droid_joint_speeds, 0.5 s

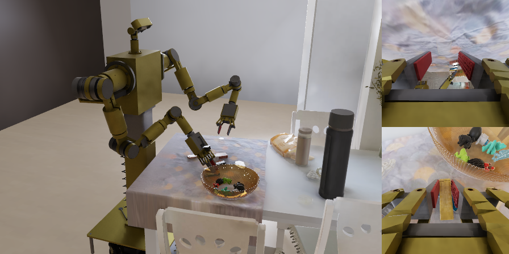R joints -87 108 -158 95 -46 -100 -114, 486 -137 40, 65 -14 -75, -19 -98 1, 23. L joints -119 -97 62 -92 -37 131 -89, 412 310 64, -4 -77 -64, 100 -5 1, 52. Camera 939 -1744 871, -32 88 -34, 94 34 0

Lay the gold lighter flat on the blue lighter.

[0.00, 0.00, 0.01, -0.02, 0.01, 0.02, 0.01, 0.56, 0.00, 0.00, 0.00, 0.00, 0.00, 0.00, 0.00, 0.37]
